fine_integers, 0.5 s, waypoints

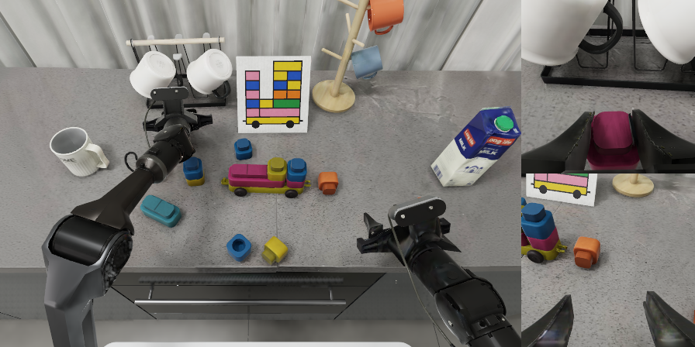R 271 -235 138, 85 16 -50, 22 -97 5, 59. L 585 201 71, 84 18 -51, 19 -98 -3, 26. Camera -3 5 697, 55 -1 -84, 0 -100 1
27129,-23501,13805,-26495,-3339,-15303,5944,58514,20132,7077,-26253,-2299,-14851,2594

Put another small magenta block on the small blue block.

27361,-23596,14378,-25634,-2795,-16095,6040,55729,12120,10726,-26326,-1489,-15397,0
